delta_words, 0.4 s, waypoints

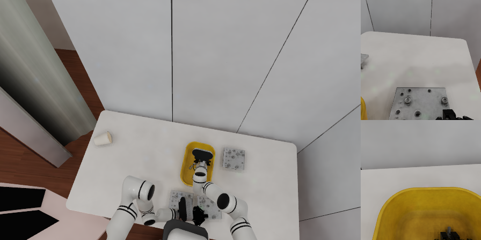R 158 1342 460, 15 78 60, 97 0 -23, 10. L 156 1301 150, 81 59 6, 7 0 -100, 0. Camera 1359, 2 89 46, 100 -2 0

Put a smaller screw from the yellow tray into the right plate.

R left 5 up 47 near 18 tipnear 4 cw 5 tipleft 8 close 10 L right 1 up 1 near 1 tipaway 0
